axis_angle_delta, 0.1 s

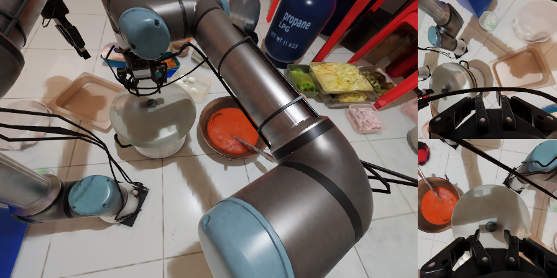R 351 281 317, 0 0 -100, -57 82 0, 65. L 412 558 332, -15 -31 -94, 40 85 -34, 36. Camera 2 14 773, 47 3 -88, 29 -95 12

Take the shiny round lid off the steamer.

right position: 0.0 0.1 -0.2; rotation: 0.06 0.31 0.95 0.2; gripper: 6.5
left rotation: 0.87 -0.48 -0.06 0.1; gripper: 3.6
